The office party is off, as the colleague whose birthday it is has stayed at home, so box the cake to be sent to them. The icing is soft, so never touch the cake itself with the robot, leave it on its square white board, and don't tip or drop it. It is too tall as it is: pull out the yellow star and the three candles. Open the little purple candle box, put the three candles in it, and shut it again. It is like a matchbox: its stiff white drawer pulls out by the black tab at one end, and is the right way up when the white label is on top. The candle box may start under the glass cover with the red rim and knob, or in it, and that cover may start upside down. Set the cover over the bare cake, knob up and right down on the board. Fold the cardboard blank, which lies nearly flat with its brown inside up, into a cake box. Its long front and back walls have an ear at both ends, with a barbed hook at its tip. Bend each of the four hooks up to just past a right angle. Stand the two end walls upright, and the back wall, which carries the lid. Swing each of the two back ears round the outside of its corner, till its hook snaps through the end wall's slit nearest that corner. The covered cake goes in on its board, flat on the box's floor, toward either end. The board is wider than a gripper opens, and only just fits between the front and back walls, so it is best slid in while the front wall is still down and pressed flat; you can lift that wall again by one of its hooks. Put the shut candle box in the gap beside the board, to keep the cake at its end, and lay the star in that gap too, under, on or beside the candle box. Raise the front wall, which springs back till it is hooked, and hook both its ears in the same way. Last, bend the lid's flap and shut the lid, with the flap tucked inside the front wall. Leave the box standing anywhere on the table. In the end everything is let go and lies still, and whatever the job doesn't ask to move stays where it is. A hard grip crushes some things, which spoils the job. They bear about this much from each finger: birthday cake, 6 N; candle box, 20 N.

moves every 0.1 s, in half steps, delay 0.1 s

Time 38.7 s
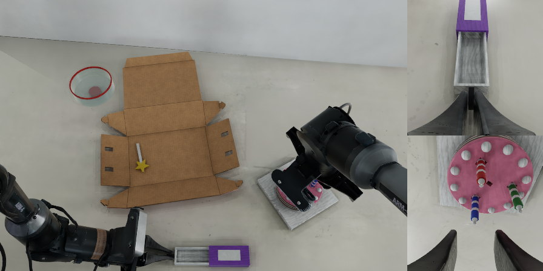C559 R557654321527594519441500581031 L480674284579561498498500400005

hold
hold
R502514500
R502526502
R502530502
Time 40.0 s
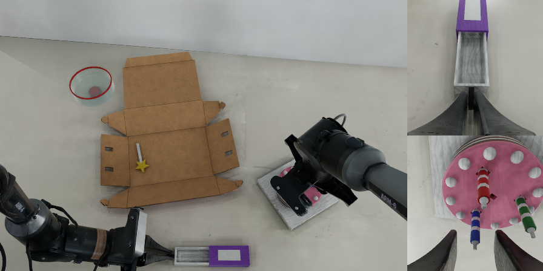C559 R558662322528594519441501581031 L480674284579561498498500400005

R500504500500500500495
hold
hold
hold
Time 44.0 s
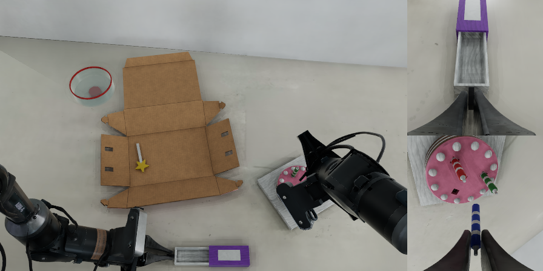C559 R553646319514585551448463577007 L480674284579561498498500400005

R437470474534490537500
R433478470528488539500
R429482469524486542500
R424488467518486544500
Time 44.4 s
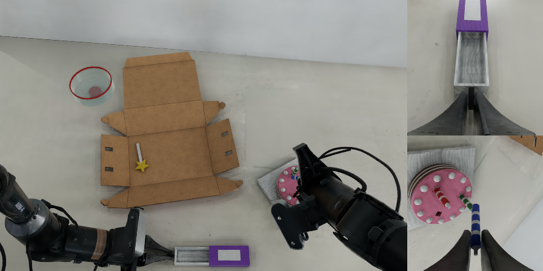C559 R545644314497576564453442567007 L480674284579561498498500400005

R422490465515486547500
R422496463507486548500
R422500461503486548500
R424502461495488549500
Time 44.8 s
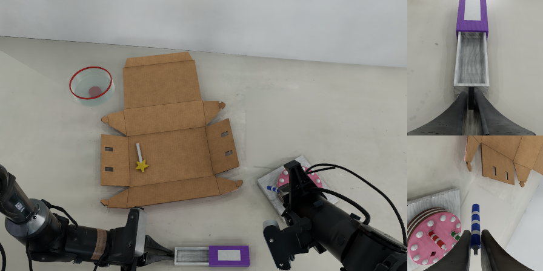C559 R534645309476570567463429560007 L480674284579561498498500400005

R424504461489490549500
R426506461483492548500
R430510463476492545500
R434518464470492541500
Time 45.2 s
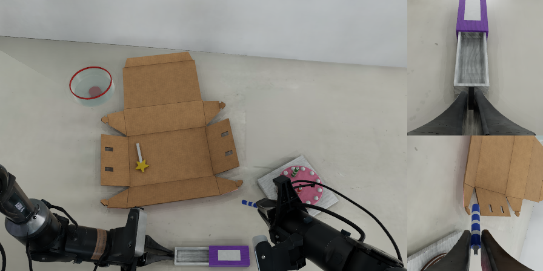C559 R523647302457565563479425563008 L480674284579561498498500400005

R434522460465490538500
R440524462461492532500
R444524465461494530500
R451524469458496526500
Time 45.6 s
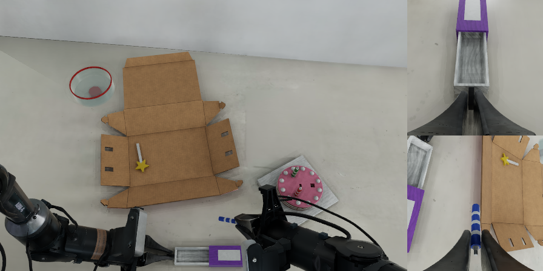C559 R514651297443565550488433573008 L480674284579561498498500400005

R449520475460496526500
R452518479460498524500
R452518481460498522500
R456518484460500520500
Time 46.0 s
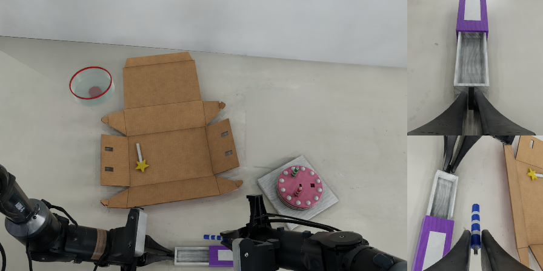C559 R506658290434568531494454589008 L480674284579561498498500400005

R458518486460502518500
R469508493473502515500
R474506497475502512500
R478506498477502510500
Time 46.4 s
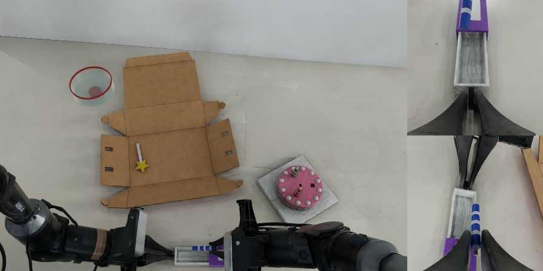C559 R501663286429568517498474597008 L480674284579561498498500400005

R478508498477502510500
R482504500483500508500
R484502502485502508500
R486504505485502508500
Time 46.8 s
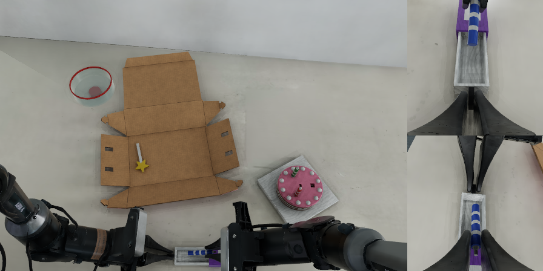C559 R499666285427568509500486599008 L480674284579561498498500400005

R486506505483502508500
R486506505483502508500
R488504505487502507500
R490498505492502505500
